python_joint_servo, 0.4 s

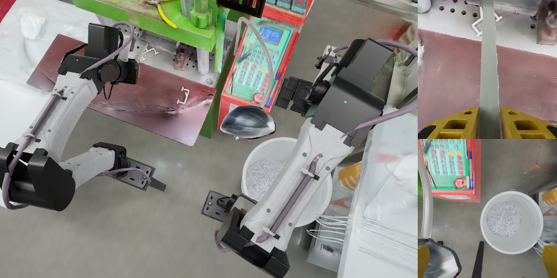R joints -12 77 97 -83 -5 -11, 278 -243 306, 47 -1 -88, 1 -100 2, 94. L joints 10 64 48 -43 -2 -2, 275 256 149, 51 13 -85, 22 -98 -2, 15. Camera -20 -116 827, 25 10 -96, 36 -93 0
right.servo_j([-0.201, 1.347, 1.691, -1.442, -0.079, -0.195])
right.gripper.move(0.094)
left.servo_j([0.176, 1.111, 0.845, -0.754, -0.029, -0.029])
left.gripper.move(0.015)

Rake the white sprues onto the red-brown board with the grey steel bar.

left.servo_j([0.189, 1.105, 0.843, -0.741, -0.007, -0.009])
left.gripper.move(0.000)
